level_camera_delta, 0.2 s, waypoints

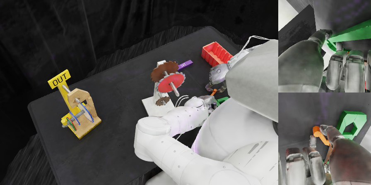R 407 941 652, 10 99 -3, 95 -10 -28, 21, tips -43 -80 197, -41 -107 196, -24 -78 98, -3 -82 92, 18 -87 80. L 394 950 533, 61 79 -9, -3 13 99, 21, tips -44 77 195, -42 104 194, -25 75 101, -5 78 96, 15 81 86. Camera 960, 1 83 56, 100 -1 0

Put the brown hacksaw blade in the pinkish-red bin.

R500496500500499501503t500500500i500500500 L500496500499500500502t500500500i500501500
